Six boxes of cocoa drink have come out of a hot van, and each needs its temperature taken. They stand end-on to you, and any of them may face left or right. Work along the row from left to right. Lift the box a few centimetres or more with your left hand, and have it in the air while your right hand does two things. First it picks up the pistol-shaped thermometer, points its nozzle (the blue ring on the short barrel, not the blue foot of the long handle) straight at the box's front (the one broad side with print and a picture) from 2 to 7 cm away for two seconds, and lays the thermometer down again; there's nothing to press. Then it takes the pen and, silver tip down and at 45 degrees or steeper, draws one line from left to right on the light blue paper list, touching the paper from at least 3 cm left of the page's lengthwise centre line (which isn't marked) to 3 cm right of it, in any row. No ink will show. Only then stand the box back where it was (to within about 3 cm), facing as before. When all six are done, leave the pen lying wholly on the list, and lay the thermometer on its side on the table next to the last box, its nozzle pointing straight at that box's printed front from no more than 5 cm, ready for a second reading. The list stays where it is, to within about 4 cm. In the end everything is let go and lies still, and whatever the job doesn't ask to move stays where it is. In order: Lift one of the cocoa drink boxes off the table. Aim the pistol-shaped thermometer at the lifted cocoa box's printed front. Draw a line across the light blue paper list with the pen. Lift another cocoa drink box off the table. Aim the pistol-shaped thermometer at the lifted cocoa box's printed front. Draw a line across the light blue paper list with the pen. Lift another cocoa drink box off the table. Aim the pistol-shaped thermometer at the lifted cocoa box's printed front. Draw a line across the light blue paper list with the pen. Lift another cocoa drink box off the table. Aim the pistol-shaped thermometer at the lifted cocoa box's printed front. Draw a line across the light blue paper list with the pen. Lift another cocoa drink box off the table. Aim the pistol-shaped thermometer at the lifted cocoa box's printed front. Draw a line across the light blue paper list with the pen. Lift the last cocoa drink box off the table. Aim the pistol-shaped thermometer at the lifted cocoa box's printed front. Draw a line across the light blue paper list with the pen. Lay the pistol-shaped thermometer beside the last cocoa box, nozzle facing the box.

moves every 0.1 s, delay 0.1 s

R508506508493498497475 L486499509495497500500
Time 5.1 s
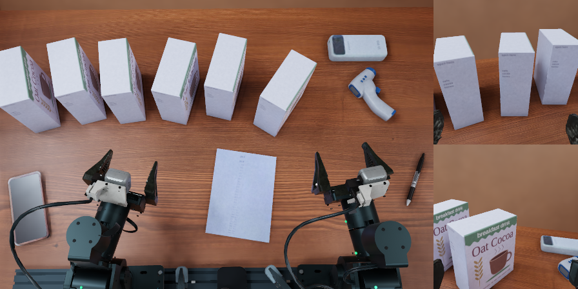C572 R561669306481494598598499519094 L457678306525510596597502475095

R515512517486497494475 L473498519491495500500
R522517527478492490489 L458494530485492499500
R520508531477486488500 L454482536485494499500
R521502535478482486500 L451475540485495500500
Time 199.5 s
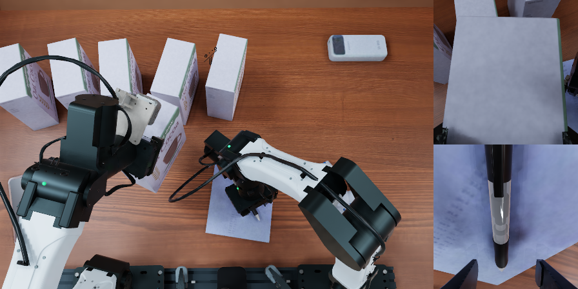C572 R524719283517595475589497546044 L468661311527579555590499457061

R504450517511501509525
R520464518513501510525
R546477519515502509512 L519501498501501500490
R565487518516501508500 L537502496501503500490
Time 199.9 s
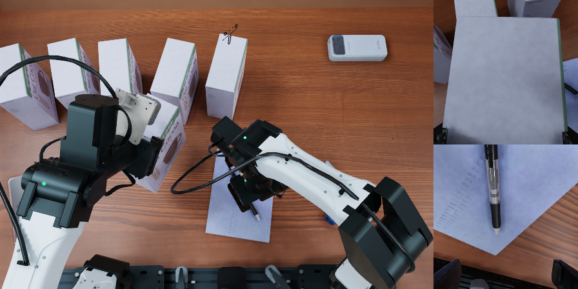C572 R526705286509598482590500543069 L468661311527579555590499457061

R574490518518500507500 L559504493500504500490
R575491518518497507500 L568507494499503500490
R574491518518495506500 L572509497498501500490
R573492516518494505500 L572505500500499500490
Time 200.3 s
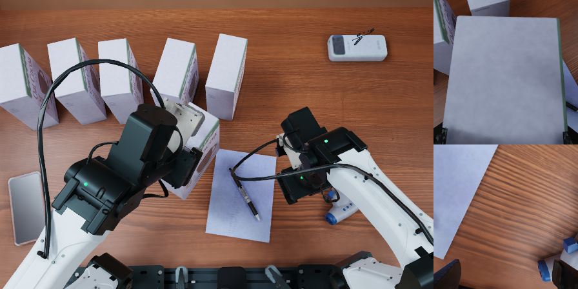C572 R550703292499600500594501534069 L489664306534580550584498446061

R559493512515492504500 L567498517503497499490
R545494508512490504500 L564495532505496498490
R521495504507489504500 L554497551505495499490
R505496501505490503500 L547500563504495500490
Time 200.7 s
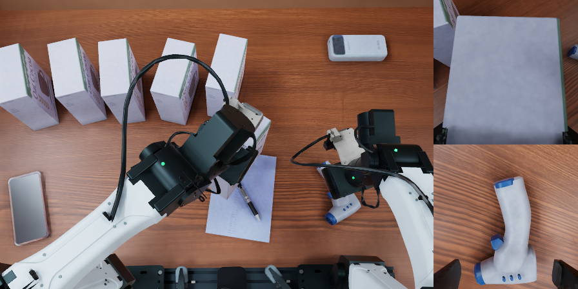C572 R571702297496599515595499532069 L512667311536580548582497443061

R497496500504492502500 L545501568504497500490
R497496500503496502500 L544500571504498499490
R498496501503497502500 L543500570504500499490
R498496501503498502500 L545500568504501499490
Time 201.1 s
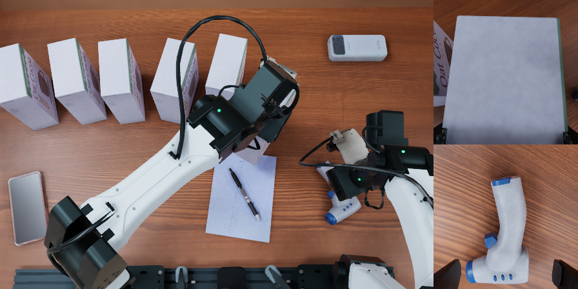C572 R572702297494599515593500538069 L527670332533580550585498447062

R498496501503498502500 L538505555503502500490
R498496501503499502500 L531510545503502500490
R498496501503499502500 L519523527
R498496501503499502500 L511533517
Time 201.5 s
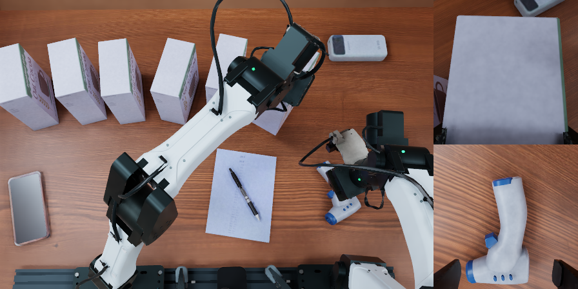C572 R572702297494599515592500539069 L539674349534579551585498447061

R498496501503499502500 L505533508
R498496500503499502500 L500536502499501503490
R499496501503499502500 L498532501499501504490
R499497500 L500527502
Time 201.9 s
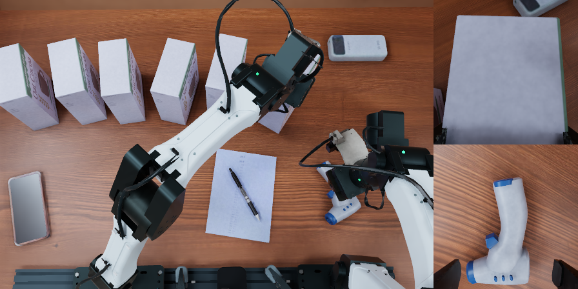C572 R572702297493598516592500539069 L541683352535578552585498447062

R499497500 L500520502
R499497500 L499516502
R499497500 L500511502
R499497500 L500511502
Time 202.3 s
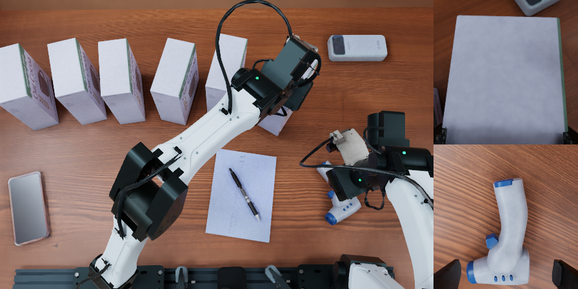C572 R572702297493598516592500539069 L541686352535578552585498447062

R499497500 L500511502
L500511502
L500510502
L500510502
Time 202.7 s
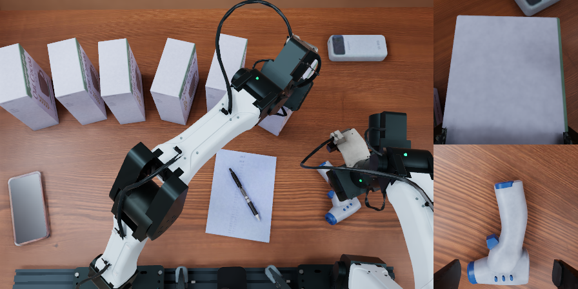C572 R572701297492598518592500539069 L541686352535578552585498447062

L500510502
L500510502
L500510502
L500510502
L500508501
